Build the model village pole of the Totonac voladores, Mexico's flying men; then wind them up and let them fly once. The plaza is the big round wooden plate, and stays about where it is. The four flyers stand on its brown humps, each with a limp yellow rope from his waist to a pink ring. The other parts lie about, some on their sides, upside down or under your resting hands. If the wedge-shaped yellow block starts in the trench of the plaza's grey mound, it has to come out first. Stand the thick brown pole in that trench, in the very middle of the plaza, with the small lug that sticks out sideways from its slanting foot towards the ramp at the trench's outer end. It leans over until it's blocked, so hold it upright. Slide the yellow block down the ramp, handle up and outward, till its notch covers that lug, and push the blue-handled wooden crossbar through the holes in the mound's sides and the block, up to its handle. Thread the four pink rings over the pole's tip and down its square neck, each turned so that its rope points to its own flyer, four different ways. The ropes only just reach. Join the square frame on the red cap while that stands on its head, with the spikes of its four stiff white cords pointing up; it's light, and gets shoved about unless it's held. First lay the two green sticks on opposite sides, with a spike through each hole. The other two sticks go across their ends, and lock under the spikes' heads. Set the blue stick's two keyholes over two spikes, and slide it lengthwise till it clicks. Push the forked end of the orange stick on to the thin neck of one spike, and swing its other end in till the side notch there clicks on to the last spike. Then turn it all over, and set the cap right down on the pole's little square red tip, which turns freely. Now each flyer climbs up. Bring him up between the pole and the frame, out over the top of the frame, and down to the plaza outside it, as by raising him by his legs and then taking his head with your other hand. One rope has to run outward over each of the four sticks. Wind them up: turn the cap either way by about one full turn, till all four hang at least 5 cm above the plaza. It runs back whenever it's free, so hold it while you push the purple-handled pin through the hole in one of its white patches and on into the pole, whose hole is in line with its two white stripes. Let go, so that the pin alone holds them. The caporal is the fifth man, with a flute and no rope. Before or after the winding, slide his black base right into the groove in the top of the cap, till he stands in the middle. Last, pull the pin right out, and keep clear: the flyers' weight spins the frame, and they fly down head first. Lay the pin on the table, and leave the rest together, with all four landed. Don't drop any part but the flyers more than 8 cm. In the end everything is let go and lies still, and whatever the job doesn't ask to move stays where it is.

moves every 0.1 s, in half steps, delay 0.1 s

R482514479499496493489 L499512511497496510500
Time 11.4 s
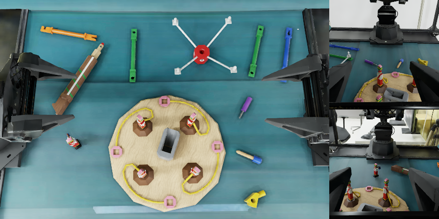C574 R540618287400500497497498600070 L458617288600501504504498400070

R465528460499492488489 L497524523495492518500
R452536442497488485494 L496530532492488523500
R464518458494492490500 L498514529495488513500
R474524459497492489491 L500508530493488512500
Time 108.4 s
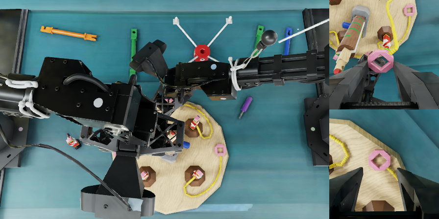C574 R502684306488599510569502572041 L487627269501600500400501506029

R500496500 L548486512499490497490
R498496499 L543496512499494497490
L533496511
L527498508501496498490
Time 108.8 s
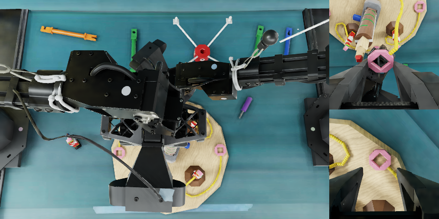C574 R502684306487599510569502572041 L494625271501600500400501501029

L525498504
L522500505501496498490
L521500507
L521498507
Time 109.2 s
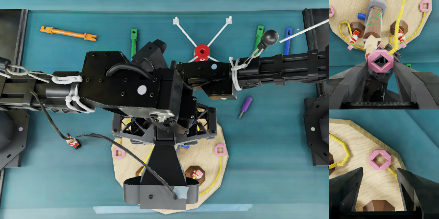C574 R502684306487599510569502572041 L498626272500600501400500500029

L519500506
L518498505499496497490
L513498505
L508496502
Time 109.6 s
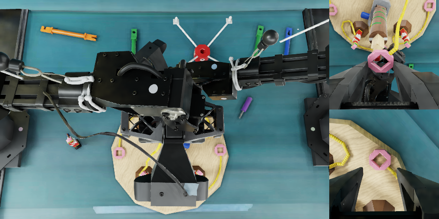C574 R502684306487599510569502572041 L500627273500600501400500499029

L504494500
L505494498
L505494498
L504492497
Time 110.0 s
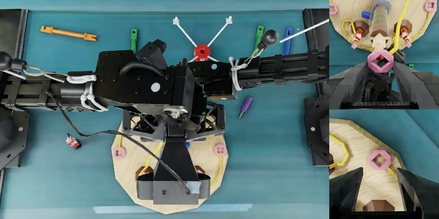C574 R502684306487599510569502572041 L501627273500600500400500498029

L503494499
hold
hold
hold
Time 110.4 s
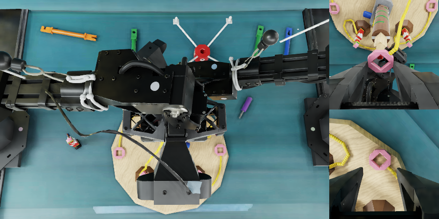C574 R502684306487599510569502572041 L501626273501600500400501498029

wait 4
L501506503
L502510505501498498490
L502512505
L499514506
L495512504
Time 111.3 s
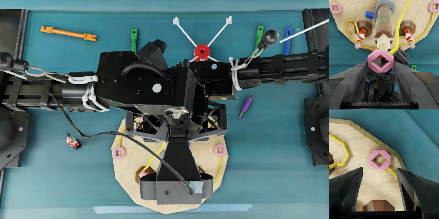C574 R502684306487599510569502572041 L502628273502600501400502497029

L494508503
L494506503
L492506502
L492502502
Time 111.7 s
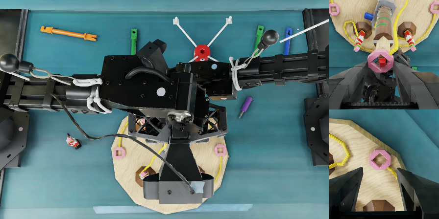C574 R502684306487599510569502572041 L503631273501600501400501497029

L492502502
L492504502
L494502503
L494502503
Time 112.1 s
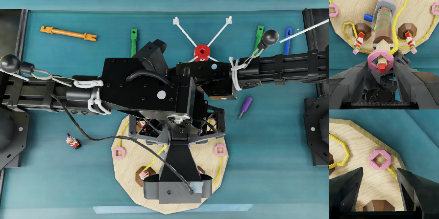C574 R502684306487599510569502572041 L503634273501600501400501497029

L494502503
L491502504
L491502504
L494504503
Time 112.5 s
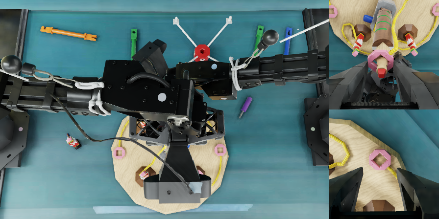C574 R502684306487599510569502572041 L502636273501600501400501497029

L494502503
L494508503
L495510504
L495504504
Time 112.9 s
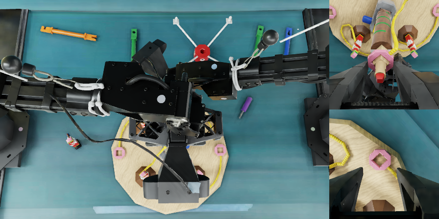C574 R502684306487599510569502572041 L502638273501600501400501497029

L494506503
L495506504
L496506503
L495504504
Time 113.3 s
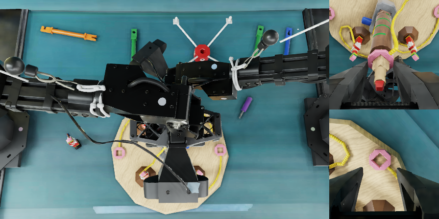C574 R502684306487599510569502572041 L502641273501600501400501497029

L496506503
L495506504
L495500504
L495496504
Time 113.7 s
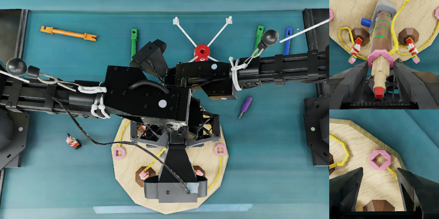C574 R502684306487599510569502572041 L502643273501600501400501497029

L495492502
L495494504
L495494504
L496494503
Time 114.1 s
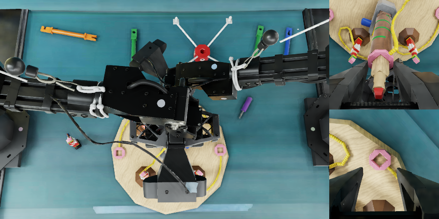C574 R502684306487599510569502572041 L502642273502600501400502497029

L497496501
hold
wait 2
R499512502
R496522503
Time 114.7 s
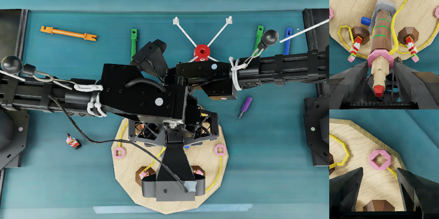C574 R502684306487599510569502572041 L502642274502600501400502497029

R498526504
R503532504
R504536500
R505538503
